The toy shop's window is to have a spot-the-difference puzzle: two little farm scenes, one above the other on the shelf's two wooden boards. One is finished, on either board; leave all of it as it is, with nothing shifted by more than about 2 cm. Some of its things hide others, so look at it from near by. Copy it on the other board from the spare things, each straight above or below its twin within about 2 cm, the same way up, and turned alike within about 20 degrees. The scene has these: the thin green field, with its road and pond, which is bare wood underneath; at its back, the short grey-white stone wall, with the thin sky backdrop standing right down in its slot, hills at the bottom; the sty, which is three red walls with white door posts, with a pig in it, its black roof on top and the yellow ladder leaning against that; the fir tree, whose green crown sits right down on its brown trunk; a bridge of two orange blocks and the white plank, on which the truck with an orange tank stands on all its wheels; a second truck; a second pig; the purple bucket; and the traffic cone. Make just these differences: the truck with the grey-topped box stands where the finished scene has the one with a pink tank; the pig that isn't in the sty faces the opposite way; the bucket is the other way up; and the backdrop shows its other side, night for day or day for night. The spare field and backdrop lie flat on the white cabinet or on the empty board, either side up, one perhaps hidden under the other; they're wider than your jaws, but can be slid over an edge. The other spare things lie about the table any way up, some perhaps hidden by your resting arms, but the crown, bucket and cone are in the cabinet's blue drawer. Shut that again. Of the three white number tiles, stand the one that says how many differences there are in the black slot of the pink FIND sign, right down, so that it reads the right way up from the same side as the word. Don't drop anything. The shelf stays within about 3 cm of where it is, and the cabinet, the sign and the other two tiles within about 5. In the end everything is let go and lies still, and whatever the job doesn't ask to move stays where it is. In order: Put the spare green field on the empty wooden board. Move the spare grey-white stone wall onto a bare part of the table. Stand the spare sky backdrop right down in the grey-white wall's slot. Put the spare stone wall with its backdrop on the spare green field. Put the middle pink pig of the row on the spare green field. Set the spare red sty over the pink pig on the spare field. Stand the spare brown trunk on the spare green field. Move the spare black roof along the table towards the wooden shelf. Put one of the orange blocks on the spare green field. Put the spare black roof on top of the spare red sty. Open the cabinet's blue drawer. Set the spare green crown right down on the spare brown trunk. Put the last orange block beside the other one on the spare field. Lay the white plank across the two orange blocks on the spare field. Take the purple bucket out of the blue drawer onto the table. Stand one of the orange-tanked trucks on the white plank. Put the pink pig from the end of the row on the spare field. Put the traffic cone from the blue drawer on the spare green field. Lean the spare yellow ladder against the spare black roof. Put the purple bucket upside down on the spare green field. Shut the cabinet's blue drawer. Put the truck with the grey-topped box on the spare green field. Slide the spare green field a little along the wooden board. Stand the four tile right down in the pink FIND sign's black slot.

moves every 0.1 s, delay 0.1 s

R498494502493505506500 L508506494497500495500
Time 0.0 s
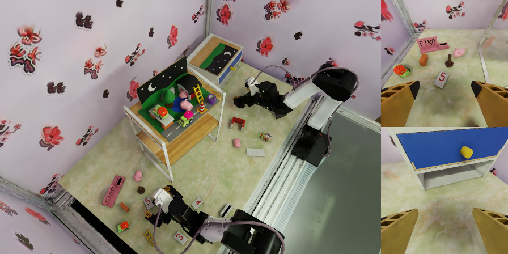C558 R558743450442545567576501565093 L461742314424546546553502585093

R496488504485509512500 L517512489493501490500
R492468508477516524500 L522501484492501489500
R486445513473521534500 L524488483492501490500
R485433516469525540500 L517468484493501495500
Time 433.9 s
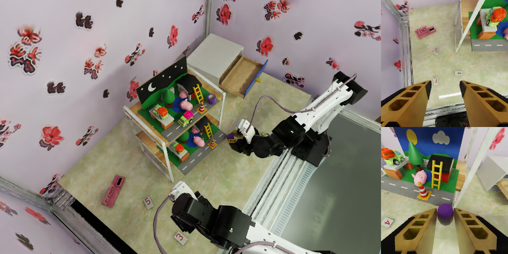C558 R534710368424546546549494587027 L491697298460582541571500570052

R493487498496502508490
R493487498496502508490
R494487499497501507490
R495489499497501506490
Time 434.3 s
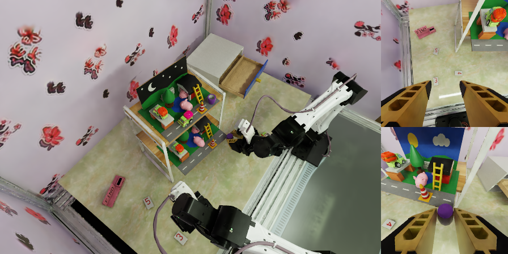C558 R533709368423545546550496587027 L491697298460582541571500570052

R497492500498501504490
R499494500
R500496500
R500497500
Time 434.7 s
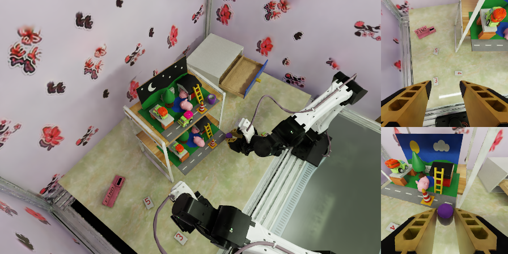C558 R532708368422542546551499586027 L491697298460582541571500570052

R500497500
R500497500
R500497500
R500497500
R500497500
R500497500
R500497500
R500497500
R500498499
R500498499
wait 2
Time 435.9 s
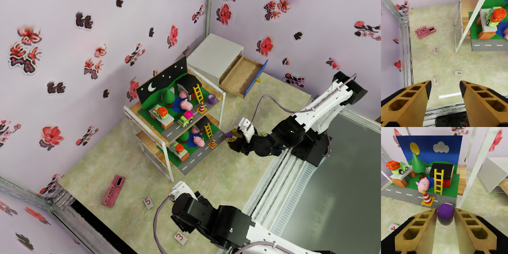C558 R532707368422542546551500586027 L491697298460582541571500570052

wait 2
R496499500500499502490
R492498500500499504490
R486500504501500506490
R483504507502500506490
R485513510503500504490
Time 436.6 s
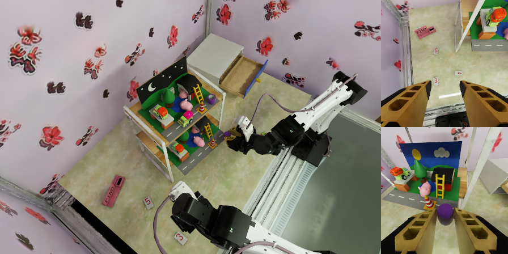C558 R530705368420539546552504586027 L491697298460582541571500570052

R487522510504500501490
R490526507505499498490
R491527503504499497490
R494526501504498496490
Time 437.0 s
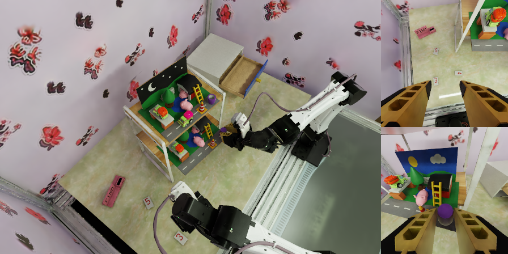C558 R527705372419534548553506584027 L491697298460582541571500570052

R496526500503498495490
R497524500503498495490
R497523499503498495490
R498523498503498495490
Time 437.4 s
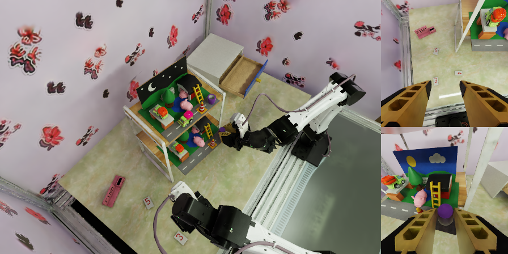C558 R526706373419533549554506584027 L491697298460582541571500570052

R498524498503498494490
R499524498503498494490
R499524498503498494490
R499520498503498495490
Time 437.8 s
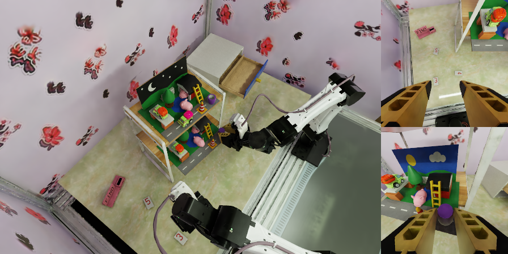C558 R525708373420534549554505584027 L491697298460582541571500570052

R499511498501498497490
R499503498
hold
hold
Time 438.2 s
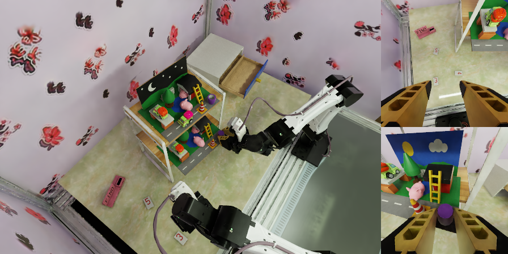C558 R525712372420536549553501585027 L491697298460582541571500570052

hold
hold
hold
R500500501500500500517
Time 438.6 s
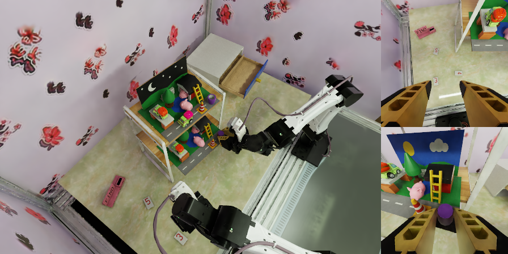C558 R525712372420536548552501585027 L491697298460582541571500570052

R500500501500500500517
R500499501500500500512
hold
hold
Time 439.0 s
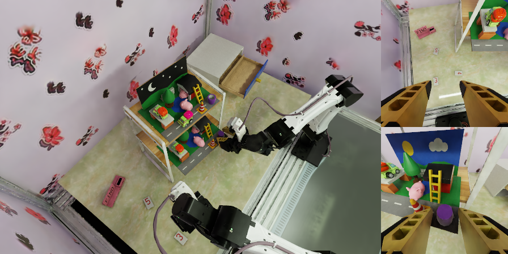C558 R525712372420536548552501585043 L491697298460582541571500570052

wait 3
R506488497500501501500 L496505516501504501500
R511478494499502502500 L491510531503507502500
R519475491499502502500 L498510553505516504500
R524471489499503503500 L507511567507521504500
R530481492499500499500 L521510574508525504500
